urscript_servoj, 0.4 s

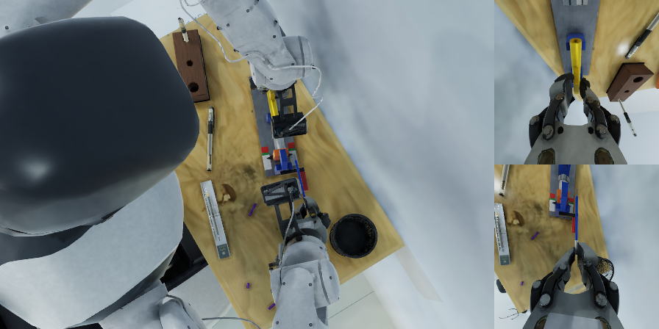R joints -74 -18 45 -128 -61 -15 35, 313 -161 138, 38 49 -78, 92 -27 28, 4. L joints -10 -78 40 -85 24 -31 -46, 388 97 97, 3 9 -100, -93 36 1, 10. Camera 155 -197 1359, 8 14 -99, 86 -51 0
servoj([-1.2938, -0.3218, 0.7792, -2.2254, -1.0725, -0.2603, 0.6158]) # right
rq_move(247) # right
servoj([-0.1803, -1.3592, 0.6958, -1.4855, 0.4155, -0.5331, -0.8023]) # left
rq_move(234) # left

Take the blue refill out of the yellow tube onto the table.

servoj([-1.4440, -0.1565, 0.7455, -2.0200, -0.9843, -0.3125, 0.2132]) # right
rq_move(255) # right
servoj([-0.1604, -1.4667, 0.7125, -1.4457, 0.3518, -0.4829, -0.9320]) # left
rq_move(255) # left
